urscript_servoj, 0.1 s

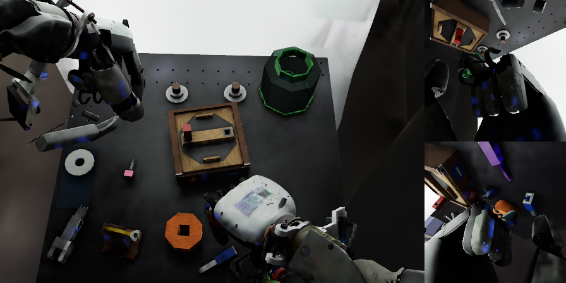R joints -36 -60 36 64 25 -121, 320 -43 45, -34 64 -68, -88 -47 1, 24, tips 40 96 66, 43 46 71, 23 74 2, 36 73 -13, 47 71 -29. L joints -4 -74 90 5 53 25, 500 87 173, -35 -71 -61, 84 6 -55, 23, tips 34 -96 76, 32 -45 78, 25 -73 17, 41 -70 5, 56 -67 -8. Camera 165 -14 701, 46 -1 -89, -2 -100 0
servoj([-0.6257, -1.0556, 0.6217, 1.1197, 0.4405, -2.1149]) # right
rq_move(190) # right
set_thumb([0.040, 0.096, 0.066]) # right
set_index([0.043, 0.046, 0.071]) # right
set_middle([0.023, 0.074, 0.002]) # right
set_ring([0.036, 0.073, -0.013]) # right
set_little([0.047, 0.071, -0.029]) # right
servoj([-0.0682, -1.2923, 1.5753, 0.0868, 0.9185, 0.4423]) # left
rq_move(193) # left
set_thumb([0.034, -0.096, 0.076]) # left
set_index([0.032, -0.045, 0.078]) # left
set_middle([0.025, -0.073, 0.017]) # left
set_ring([0.041, -0.070, 0.005]) # left
set_little([0.056, -0.067, -0.008]) # left

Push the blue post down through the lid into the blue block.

servoj([-0.6569, -1.0725, 0.6351, 1.0692, 0.4614, -2.0746]) # right
rq_move(174) # right
rq_move(182) # left
